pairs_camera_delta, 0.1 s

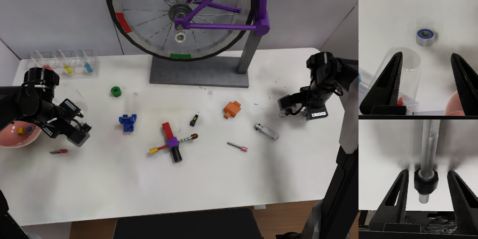R 432 -28 760, 23 37 90, -8 -91 40, 44. L -329 11 695, 2 20 98, -64 76 -14, 60. Camera 696, 0 -42 -91

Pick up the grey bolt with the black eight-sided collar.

R: position x=+2 y=+1 z=+2 rotation rx=-0.5 ry=+0.4 rz=-0.2 grip=-44 | L: position x=+0 y=+0 z=+0 rotation rx=+0.0 ry=-0.1 rz=+0.1
